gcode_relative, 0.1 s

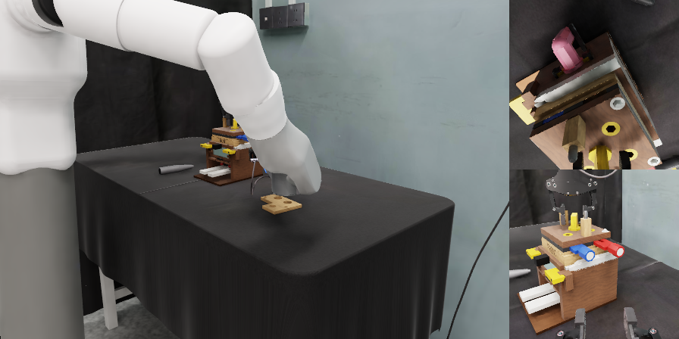R 475 -171 128, 50 87 -2, 87 -50 2, 35. L 553 53 172, -7 -15 -99, 91 -41 0, 33. Camera -209 -975 360, 61 75 -26, 77 -63 -1

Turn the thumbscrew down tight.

T1 G91 G1 X0.0 Y0.0 Z0.0 A0.0 B0.0 C0.0 S34.7
T2 G91 G1 X0.0 Y0.0 Z2.3 A0.1 B0.1 C5.8 S34.3
